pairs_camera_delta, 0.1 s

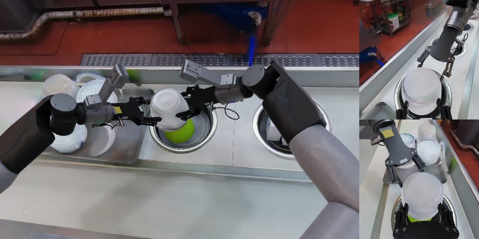R 8 -45 845, -71 18 68, 20 -88 44, 65. L -82 -27 852, 78 -5 62, 43 76 -49, 66. Camera 961, -16 -47 -87

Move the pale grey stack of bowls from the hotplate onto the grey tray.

R: position x=-22 y=+1 z=+2 rotation rx=-0.1 ry=-1.2 rz=-1.1 grip=-1 | L: position x=-10 y=-2 z=+0 rotation rx=+0.4 ry=+0.4 rz=-0.3 grip=-2
